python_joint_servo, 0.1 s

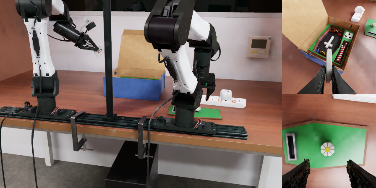R joints -21 49 30 -56 -5 -21, 155 -294 72, 27 -1 -96, 0 -100 1, 55. L joints 12 84 68 -58 56 71, 317 178 220, 33 -78 -53, -92 -40 0, 7. Camera -749 -257 367, 93 19 -31, 20 -98 1
right.servo_j([-0.373, 0.863, 0.521, -0.970, -0.090, -0.373])
right.gripper.move(0.055)
left.servo_j([0.211, 1.472, 1.186, -1.006, 0.983, 1.238])
left.gripper.move(0.007)

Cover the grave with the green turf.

right.servo_j([-0.347, 0.932, 0.472, -0.872, -0.085, -0.345])
left.gripper.move(0.000)
